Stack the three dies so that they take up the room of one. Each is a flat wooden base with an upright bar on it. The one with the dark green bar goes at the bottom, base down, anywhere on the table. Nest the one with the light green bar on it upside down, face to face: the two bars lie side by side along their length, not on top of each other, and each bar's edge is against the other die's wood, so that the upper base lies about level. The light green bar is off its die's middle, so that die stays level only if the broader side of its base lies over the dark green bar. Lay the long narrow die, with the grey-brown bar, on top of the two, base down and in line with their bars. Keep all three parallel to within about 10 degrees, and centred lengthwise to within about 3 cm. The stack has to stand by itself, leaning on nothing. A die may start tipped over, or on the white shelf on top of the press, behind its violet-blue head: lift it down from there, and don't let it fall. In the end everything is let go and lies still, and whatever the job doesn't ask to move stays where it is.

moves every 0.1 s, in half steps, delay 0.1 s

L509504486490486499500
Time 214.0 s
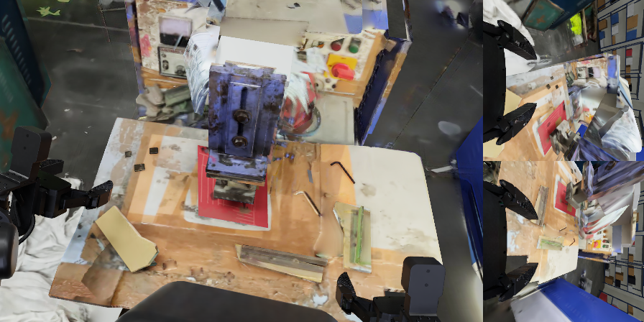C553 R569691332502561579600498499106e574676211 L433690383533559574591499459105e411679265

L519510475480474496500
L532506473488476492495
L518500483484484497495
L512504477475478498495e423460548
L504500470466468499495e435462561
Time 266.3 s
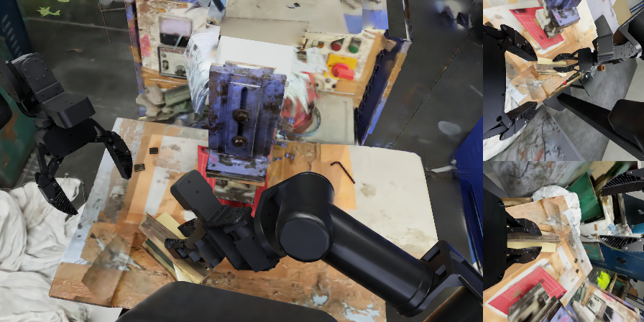C553 R479697351450577538561500579028e581651295 L449673354540582459430498428101e383616306

R521404488502500501517
R528400484502500501517
R534394482504500501538
R539392479504502501530
R524434491504502499520e530452510
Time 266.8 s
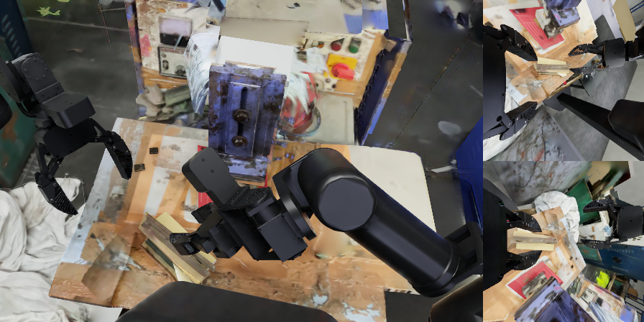C553 R486673344449577538561501579063e585644298 L449673354540582459430498428101e383616306

R509476503504500499507e515474505
hold
hold
hold
hold
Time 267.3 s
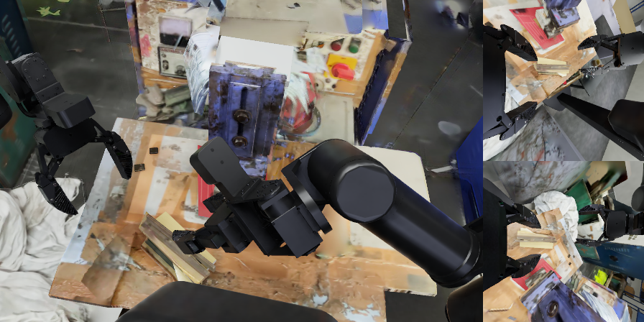C553 R487670345449577540561500579069e588639299 L449673354540582459430498428101e383616306

hold
hold
hold
hold
hold
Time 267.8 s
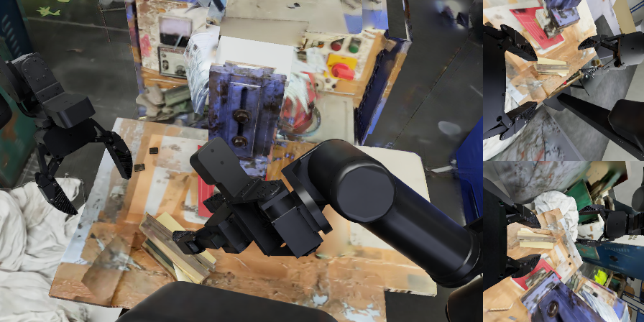C553 R487670345449577540561500579069e588639299 L449673354540582459430498428101e383616306

hold
hold
hold
hold
hold
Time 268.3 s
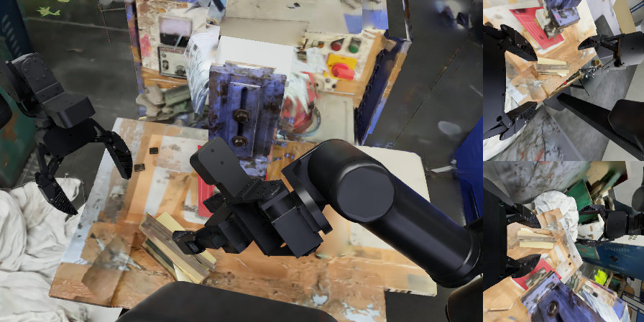C553 R487670345449577540561500579069e588639299 L449673354540582459430498428101e383616306

done
